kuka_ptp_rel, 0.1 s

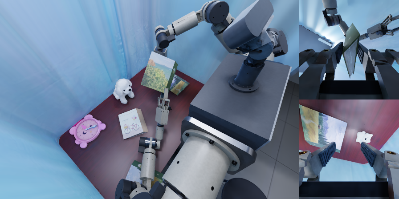R joints -130 -108 128 -66 -28 -72 125, 485 -284 141, 0 -18 -98, 97 26 -4, 58. L joints 45 90 158 62 -30 52 -68, 285 -32 266, 41 -66 63, 64 -28 -71, 30. Camera 76 353 821, 35 -43 -83, -77 -64 0

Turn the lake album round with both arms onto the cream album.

R: GRIP(58.7)
L: GRIP(0.0)
